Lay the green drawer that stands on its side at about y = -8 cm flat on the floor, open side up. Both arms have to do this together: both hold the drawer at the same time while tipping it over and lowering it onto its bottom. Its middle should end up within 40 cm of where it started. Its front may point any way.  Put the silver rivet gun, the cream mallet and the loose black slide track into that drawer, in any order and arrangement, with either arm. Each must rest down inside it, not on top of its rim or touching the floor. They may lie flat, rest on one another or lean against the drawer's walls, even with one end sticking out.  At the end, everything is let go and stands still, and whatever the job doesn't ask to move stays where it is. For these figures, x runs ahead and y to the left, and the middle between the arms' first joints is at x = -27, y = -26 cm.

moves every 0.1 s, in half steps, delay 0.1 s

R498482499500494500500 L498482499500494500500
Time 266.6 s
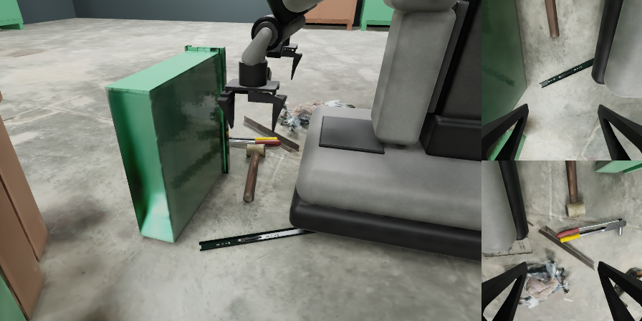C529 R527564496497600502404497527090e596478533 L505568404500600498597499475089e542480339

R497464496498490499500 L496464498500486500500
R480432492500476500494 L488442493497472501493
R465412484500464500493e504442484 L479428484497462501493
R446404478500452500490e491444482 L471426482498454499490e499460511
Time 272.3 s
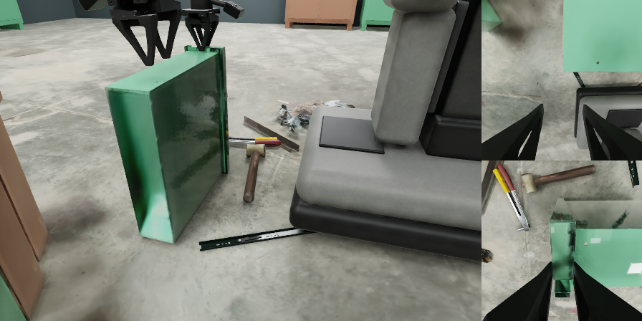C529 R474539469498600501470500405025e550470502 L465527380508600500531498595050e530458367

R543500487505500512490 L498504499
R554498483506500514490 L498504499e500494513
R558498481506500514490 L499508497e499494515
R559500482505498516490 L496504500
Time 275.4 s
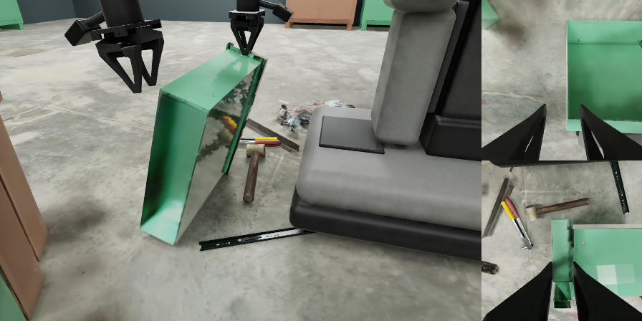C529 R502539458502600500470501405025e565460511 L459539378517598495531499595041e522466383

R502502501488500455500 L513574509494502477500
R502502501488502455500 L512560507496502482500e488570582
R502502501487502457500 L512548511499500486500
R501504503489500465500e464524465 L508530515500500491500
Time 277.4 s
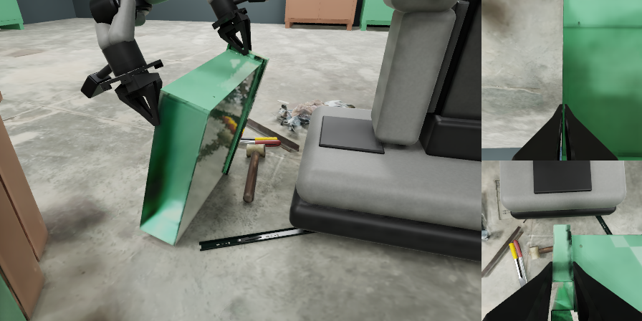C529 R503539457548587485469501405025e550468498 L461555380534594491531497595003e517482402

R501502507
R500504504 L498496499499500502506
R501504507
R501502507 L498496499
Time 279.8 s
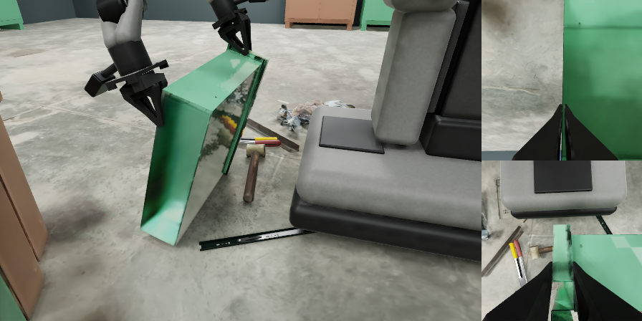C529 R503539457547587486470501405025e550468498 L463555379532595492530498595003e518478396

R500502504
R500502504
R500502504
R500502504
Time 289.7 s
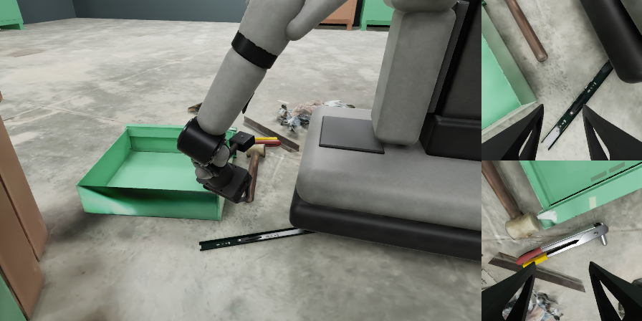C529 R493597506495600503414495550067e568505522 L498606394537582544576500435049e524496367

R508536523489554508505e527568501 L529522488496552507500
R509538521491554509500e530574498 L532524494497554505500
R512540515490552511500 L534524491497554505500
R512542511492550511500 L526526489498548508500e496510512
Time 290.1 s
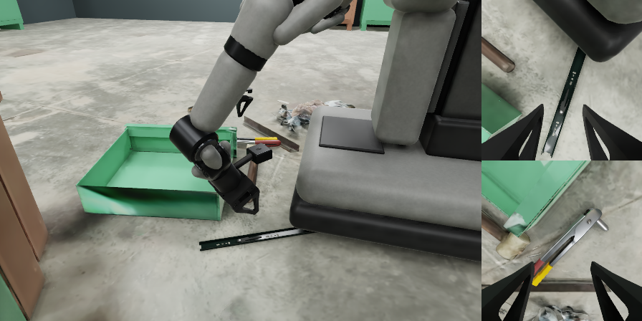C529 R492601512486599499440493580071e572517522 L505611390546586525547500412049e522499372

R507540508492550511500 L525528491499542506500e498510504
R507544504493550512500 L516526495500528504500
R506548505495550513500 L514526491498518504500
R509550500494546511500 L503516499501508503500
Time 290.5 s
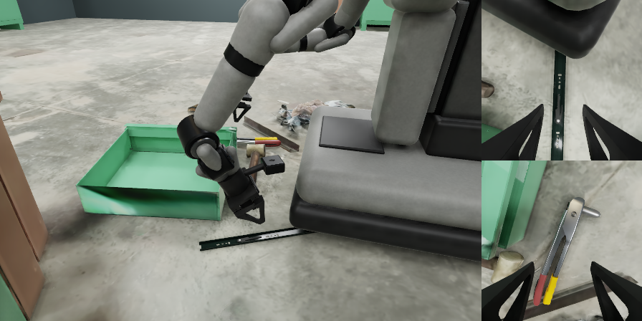C529 R491608517475597503474491596071e578533517 L509615388548587511522501402049e521501374

R508548497495540509500 L501508503
R504536493498528508500 L500504500
R502528492499518506500
R502516496499510502500
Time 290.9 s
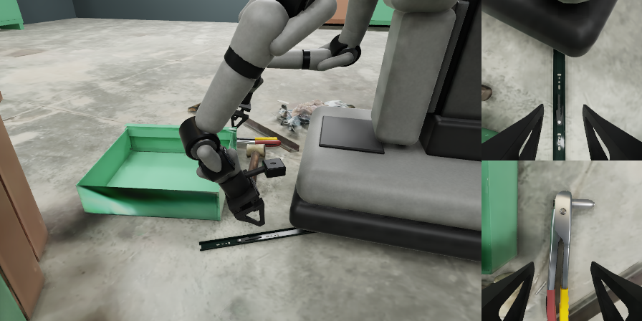C529 R492615518469595507499492600071e582546507 L509616388547588511520501402049e521502375

R504506502
R503500504
R502500505
R503500504
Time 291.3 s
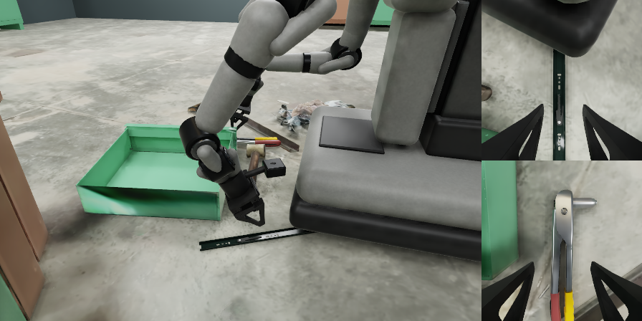C529 R492616517469595508502493600071e582547505 L509616388547588511520501402049e521502375

R503500504
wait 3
R499516502
R498530504
R496550503
R490558497
R489550494
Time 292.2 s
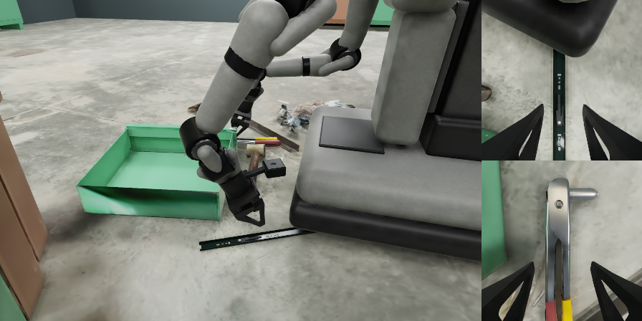C529 R493624519470595509504491600071e581548504 L509616388547588511520501402049e521502375

R490534493
R488516496
R489510494
R490506497
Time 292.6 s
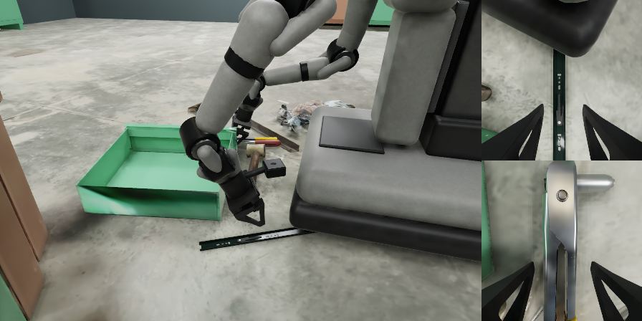C529 R493632519471595509504492600071e578548502 L509616388547588511520501402049e521502375

R491506495
R491502495499498502460
R491498495499498502460
R491498495499498502460
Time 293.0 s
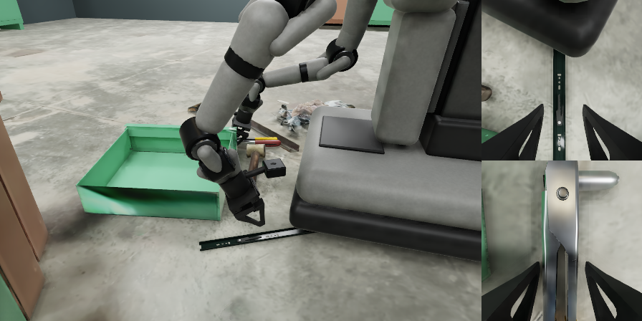C529 R493633519471595509504492600049e577548502 L509616388547588511520501402049e521502375

R492496498501498503460
R492496498501498503460
R494496499499498502460
R496498500
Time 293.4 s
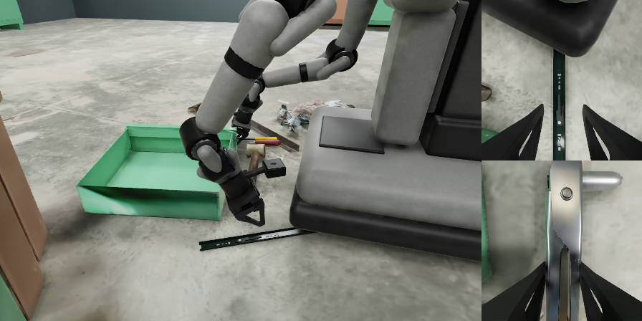C529 R492633518470595509503492600040e577548502 L509616388547588511520501402049e521502375

R496496500
R497496501
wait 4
R497482501502496501490
R497464501502494501490
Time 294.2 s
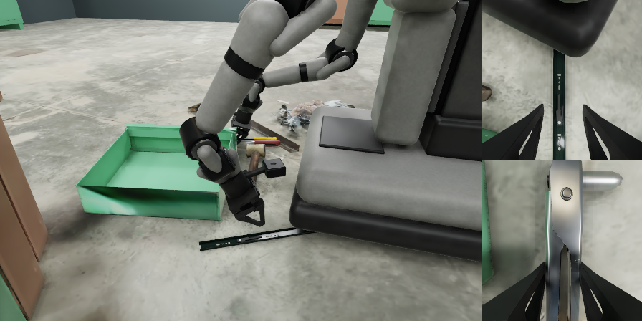C529 R492633518470595508502492600040e578547502 L509616388547588511520501402049e521502375

R496430503502486501490
R496406507502480501490
R495386506504470502490
R489372508507466504490
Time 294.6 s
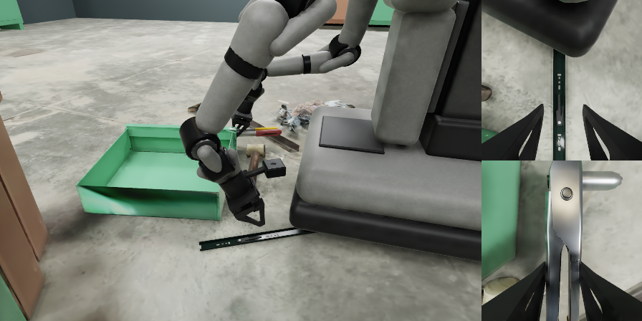C529 R493620515470595503490493599040e581544509 L509616388547588511520501402049e521502375

R484368496507462504490
R481372485508458502490
R474392464508458502490
R467404451507458504490
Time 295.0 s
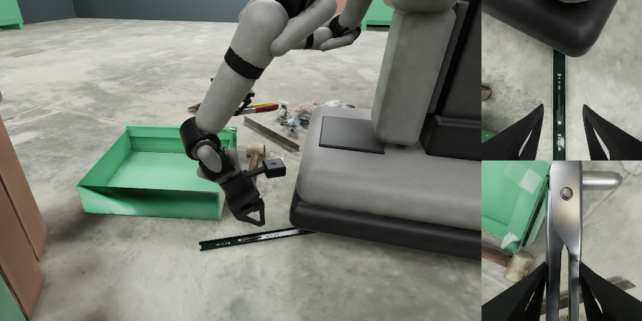C529 R491598510470595497462491592040e582530521 L509616388547588511520501402049e521502375

R460430434506458505490
R455446422505458507490
R452468416507458508490
R451482409505458507490
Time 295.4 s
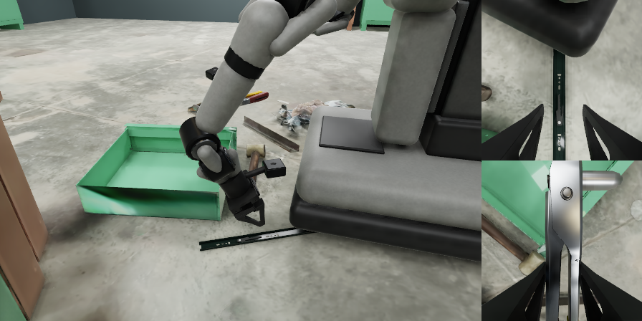C529 R487589495472596491436488576040e575519523 L509616388547588511520501402049e521502375

R448494405503458508490
R448500405503458508490
R447506400503458508490
R448510393503456508490
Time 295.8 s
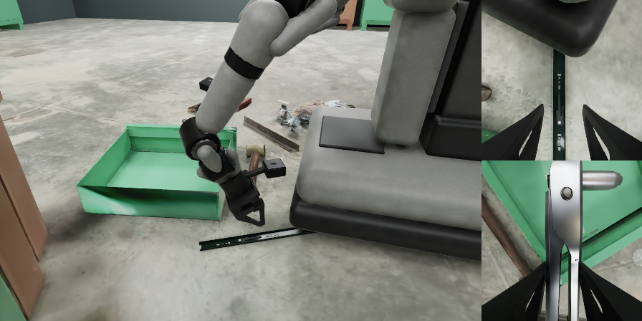C529 R480592476474595484416486552040e565516517 L509616388547588511520501402049e521502375

R445510385501458507490
R446510383501462507490
R449506390501470507490
R456504398499476506490
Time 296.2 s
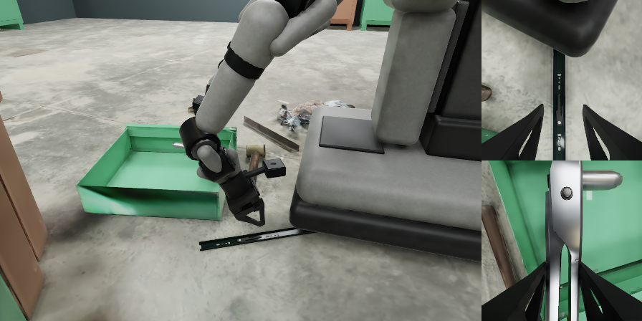C529 R472598455478595479405484527040e554518505 L509616388547588511520501402049e521502375

R464500427499484506490
R472498449500490504490
R484496474
R490494488
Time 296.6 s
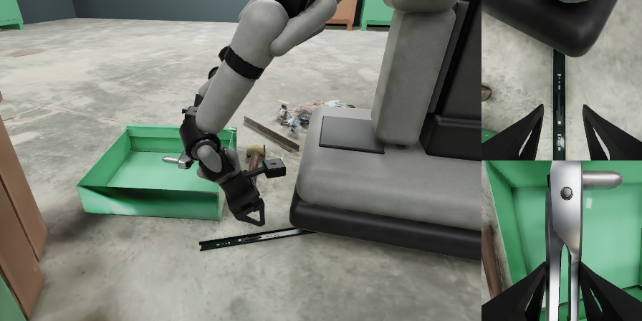C529 R467599443478595477403482516040e549519496 L509616388547588511520501402049e521502375

R492492494
R491492495
R491492495
R491492495
R493492496
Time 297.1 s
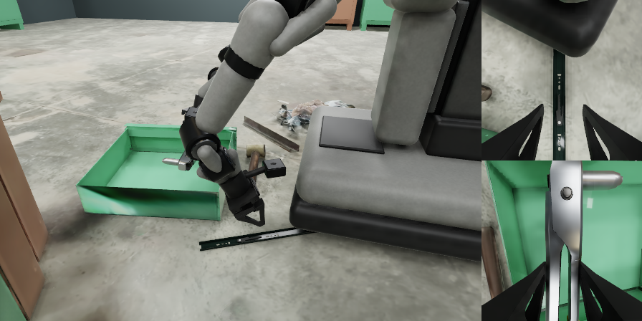C529 R467599442479595477403482516040e548519495 L509616388547588511520501402049e521502375

R495494497
R496496500
R496498498
hold
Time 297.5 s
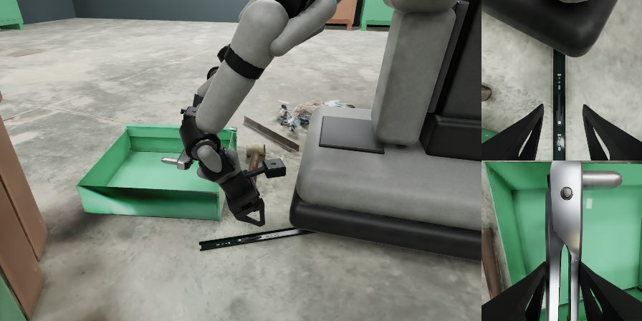C529 R467599442478595476403482516040e548519495 L509616388547588511520501402049e521502375

hold
hold
hold
R501524503 L499512502499500506500
R499546502 L501522503497500510500
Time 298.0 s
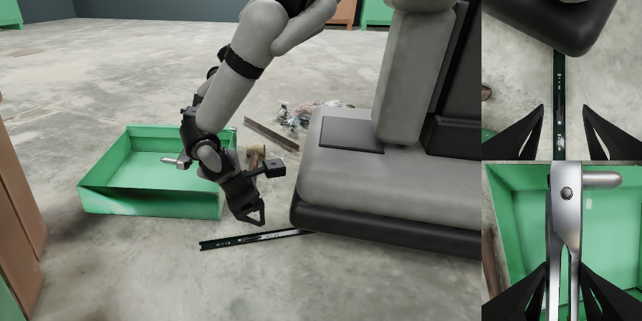C529 R466599442478595476403481516040e548520494 L509617388546588511520501402049e521502375

R504576500 L507536504498502512500
R509594496 L501546503497500514500
R509598491 L505552503496500512500
R507594486 L512554504498502508500
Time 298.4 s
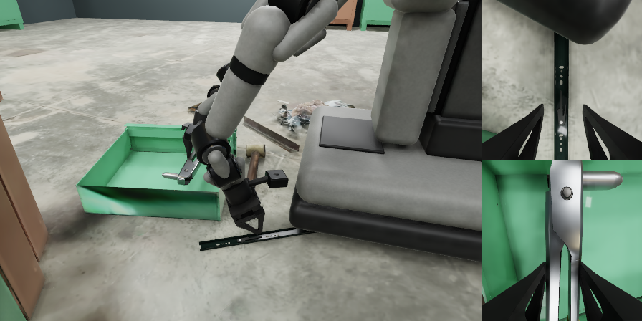C529 R466614444478595478403481516040e548525488 L508624389537593509521501402049e522504375

R505572482 L508544506
R506554480 L502532501e505530503
R502532479 L497520501e504520497
R501520480 L502512496
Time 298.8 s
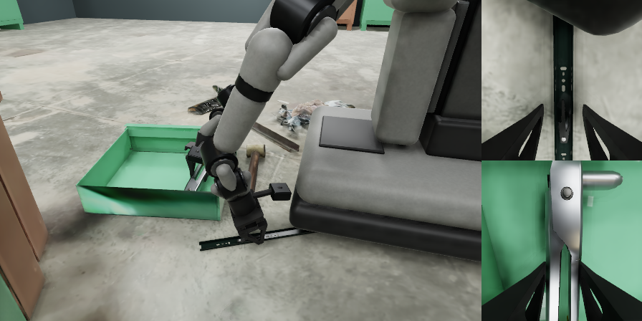C529 R466628444478595478403482517040e546528478 L509633391533594509520503402050e523510377

R502514483 L508510489
R502512488 L505506494
R506508489498500499521 L503504495498500499460
R506504489498500499521 L503504495498500499460
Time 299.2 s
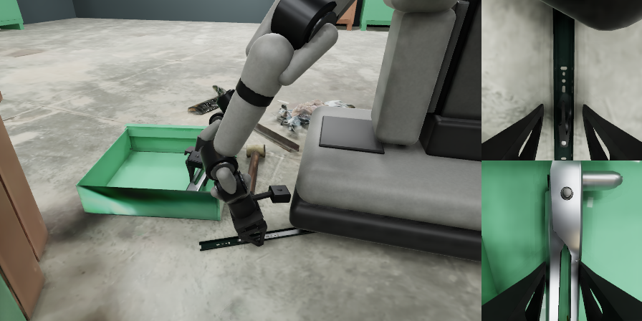C529 R466631443478595477403482517041e545529474 L509634389534594509520502402043e523511377

R503502490497498501520 L504504502500500500465
R508506497 L504504509502500501478
R511512506 L503504508502500501478
R512512507 L502502510502500501478
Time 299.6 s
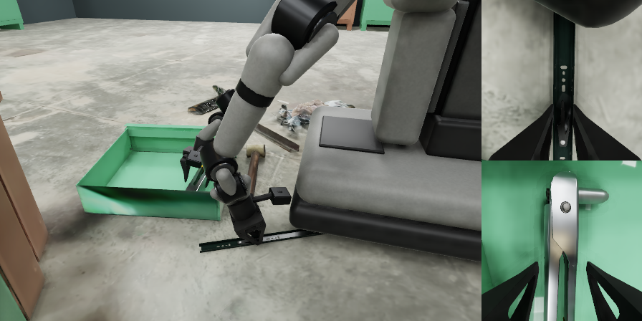C529 R465629441476594475403480516060e545528473 L509634388534594507520501402024e523511376

R512512507 L502502510
R512510504 L502504510
R507508504 L502504510
R506506501 L503504508
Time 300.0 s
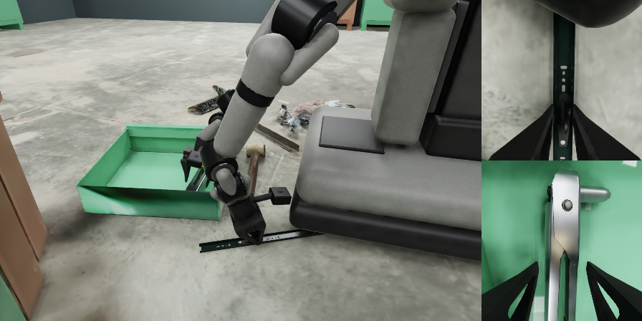C529 R465630441477594475403480516060e545529474 L509634388534594507520501402024e523511376

R504504500 L503502508
L503502508
L502502510
L502502510
L502502510
R500484500 L487498507502496501490
R500466500 L475494505502492501490
R490426506496500503500 L461490502500484500490
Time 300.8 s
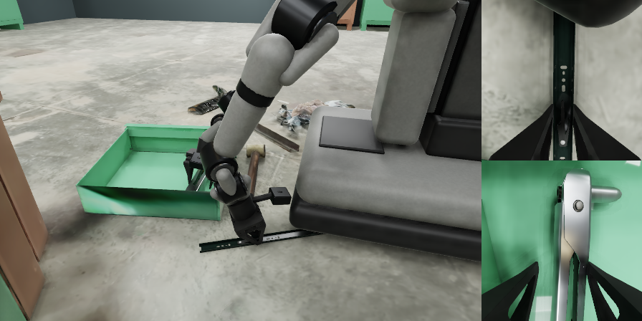C529 R468630440479594475403483516060e546528476 L508634388534594508521501402024e523512376

R482396509495498506500 L454488496499478502490
R486380513493496505500 L467488494499472502490
R491376518492498503500 L480492494498468499490
R512382529491496504500 L483494493498462499490
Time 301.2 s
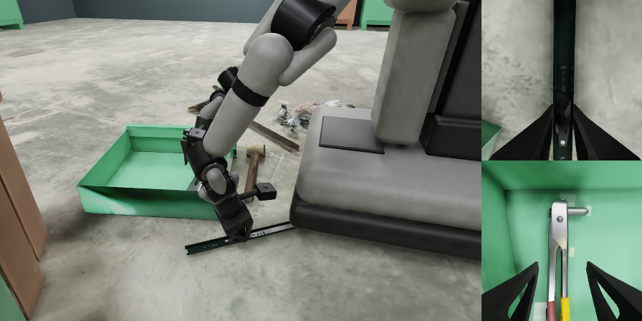C529 R467610439477592469403481516060e549523491 L501632389530594514536502407024e523512376

R531392539490496506500 L481492492497458501490
R567446567489496503500 L489488492498456499490
R588490587490498502500 L490482493498456499490
R600516593490498502500 L478462491499456502490
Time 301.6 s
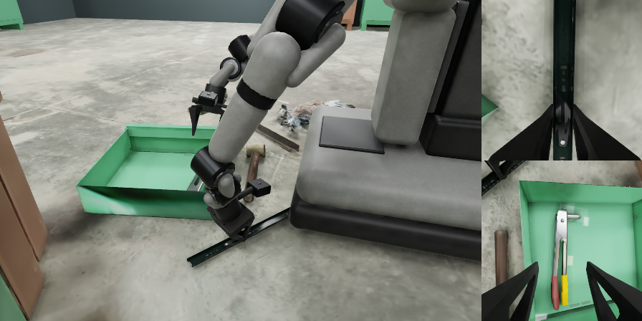C529 R475593446476588459403480514060e557515509 L499632389526594522562501422024e524509370

R605518584487496500500 L471444487498458504490
R600512575486496501500 L464414483496458503490
R597510578487498502500 L457388482497456501490
R592534571487498502500 L448380491501456503490
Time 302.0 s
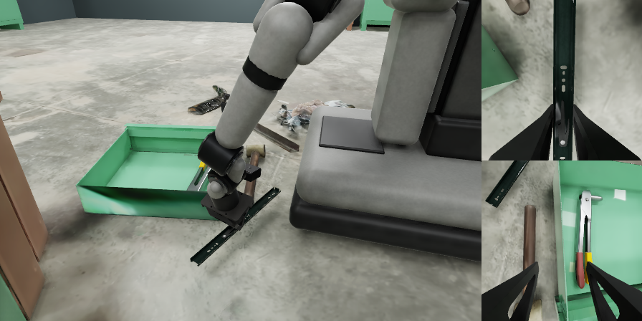C529 R495596462476584451403480512060e574511524 L495620388519594528583500444024e526498362

R585556563488498501500 L446388496500456504490e530414455
R553580537491498500500 L452414522499456502490e522440471
R521588516493498501500 L451432546500456500490
R497566496494498503500 L445458579502458501490
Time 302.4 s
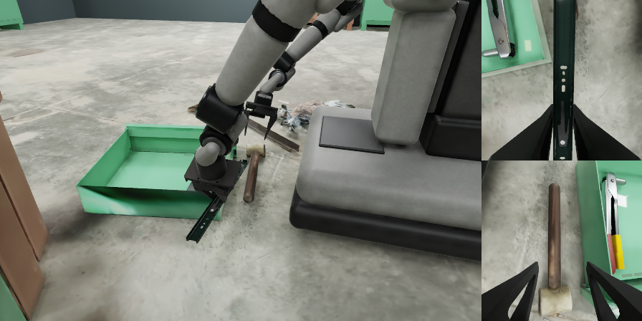C529 R510609474477580445403481512060e584512528 L486602389508595530596501473024e529484355

R494540481494498503500 L442474603503460504490
R492514485 L442488619503460504490
R492502494 L446494623504462502490
R493496496 L447500621503462499490
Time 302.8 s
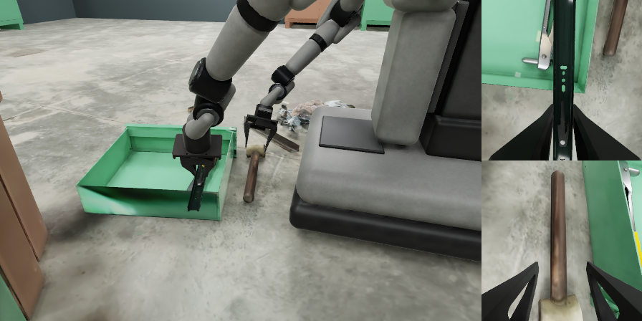C529 R510617473478579443403481512060e583519525 L474597407496595531600503503024e525484361

R492496498 L450506612501460498490
R492494498 L449504613502458501490
R495496497 L451502619502460501490
R496498498 L458504609503466499490
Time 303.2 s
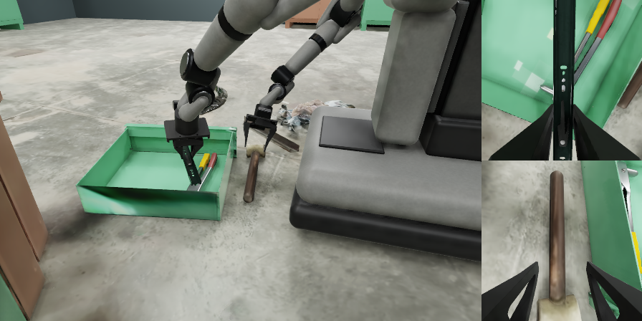C529 R510617473477579443403480512060e583519525 L462597429486595528594504533024e519493375

R497498496 L466504599503470499490e488550582
L479504570503478499490e495538561
L487506547500484500490
L494504520498492499490
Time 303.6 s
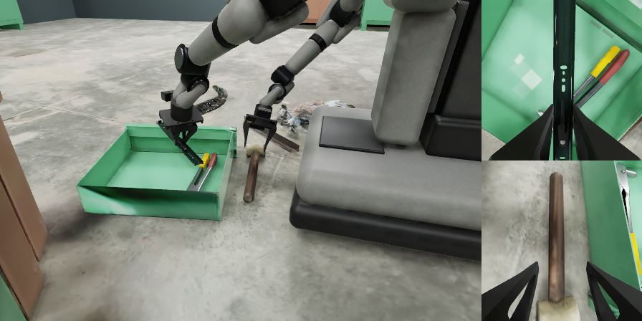C529 R509616472477578442403480512060e583519525 L455598446481595526586503550024e516500389

L495498506
L496496503
L497496501
L496496500
L497496501
L496496500
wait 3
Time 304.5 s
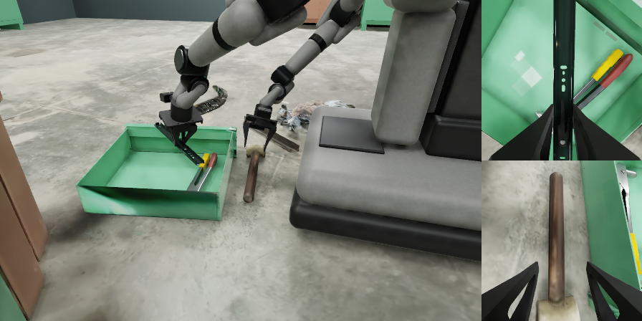C529 R509616472477578442403480512060e583519525 L455598447481595525585504553024e516502393

hold
R500510500 L502520501
R500518500 L500540500
R501534498 L503566504
R506544497 L509582509
R505548494 L511586513
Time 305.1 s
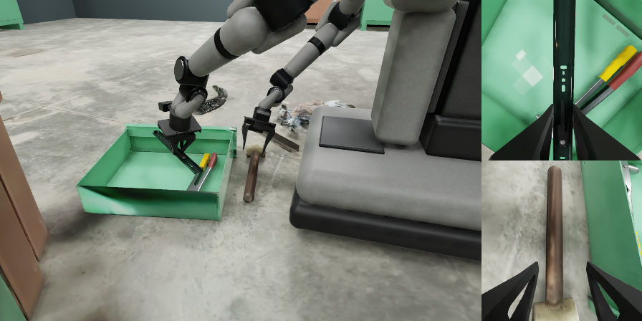C529 R508620473476579443403479512060e582522524 L453607445480595523584505553024e517506397

R505546494 L512584515
R503538495 L511568517
R505528496 L515552519
R505518496 L514534521e506530505
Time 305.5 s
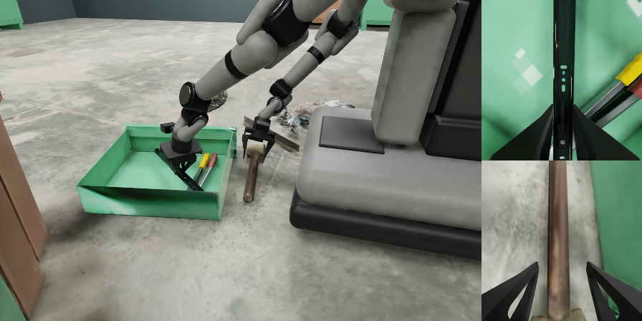C529 R508628473476579443403479512060e580527520 L453621444480595523584505554023e520514409

R504514497 L510524516
R503510499 L506518505
R504510500 L504516497
R504508500500500500460 L504510497500500500523
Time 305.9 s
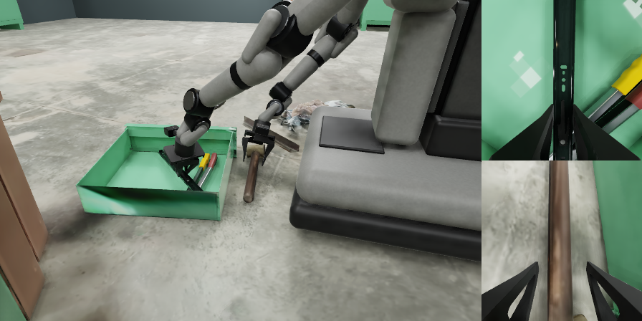C529 R508630472476578443403479512060e580529519 L454625448480595525585504553023e521519409

R504506500501500498460 L504506502500500500523
R505504498499500497460 L499500502500502500521
R505502498498500499473
R503502499500500500473
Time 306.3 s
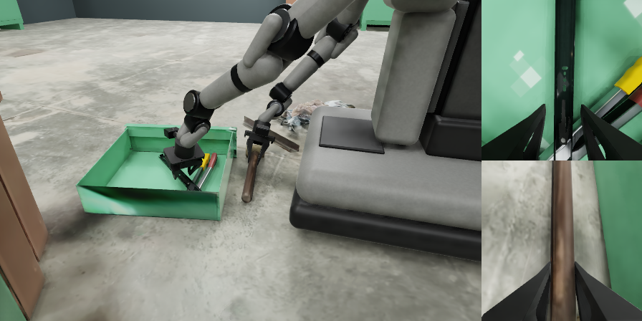C529 R508630472476578443403479512027e580529518 L454626447480595525585504553045e521520408

R504504500499500497473 L503504499
R504504500
R503502499
R504502500
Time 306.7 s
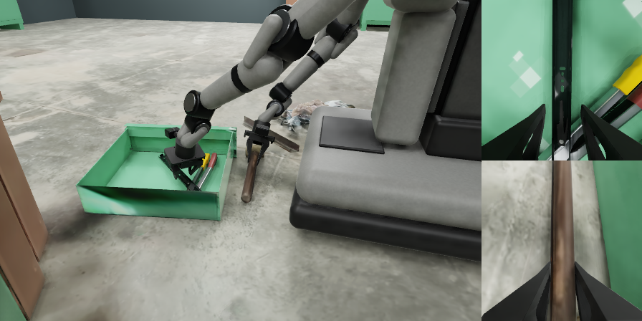C529 R508630472476578443403479512027e580530518 L455626448481595525585503553045e521519408

R504502500
R503502499
hold
R504502500
hold
L502482496
L505464494
L484434483501498507500
L486438479501498507500
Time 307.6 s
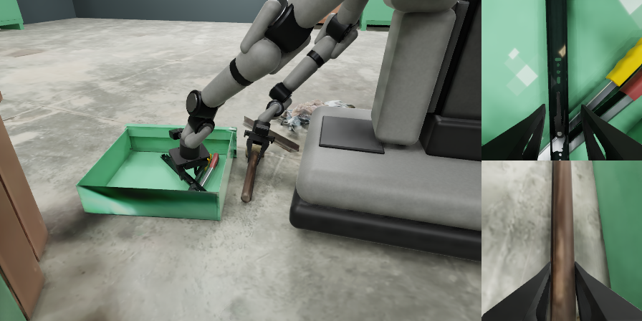C529 R508630472476578442403479512027e580530518 L459625446484596525585501552045e521515408

L503428463502498505500e477452381
R500484500 L529428418496496503500e481440352
R501470498 L540428390495496504500
R497436501 L543432380495494504500
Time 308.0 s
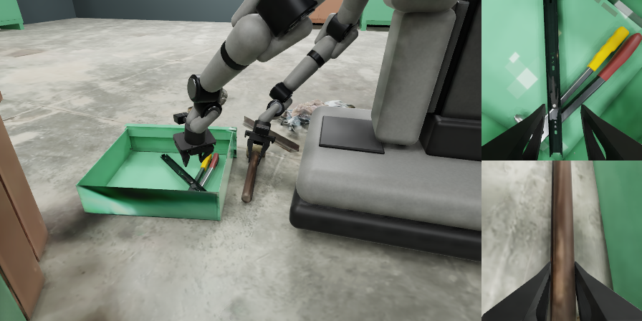C529 R510630472477578442403481513027e581528519 L465611441483595528586500551045e518505388

R479404505501500507490 L545438384497494505500
R465376511504508509490 L552444396
R467372512505516507490 L554448397
R463374506505524507490 L553450395
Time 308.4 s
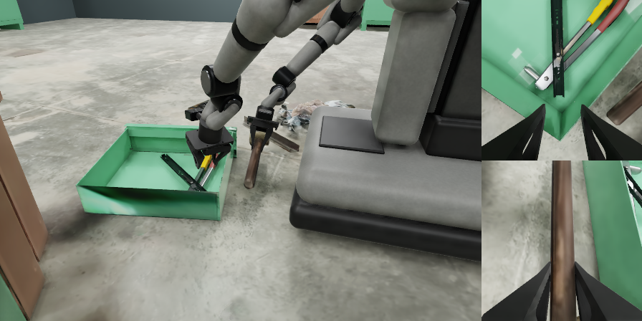C529 R511615471477579443403483516027e584518526 L478601420482595526586502551045e523491366

R455378504505530507490 L553452395
R433386494507534508490 L548456405
R415394489508536506490 L542460416
R395418481506536505490 L526468441
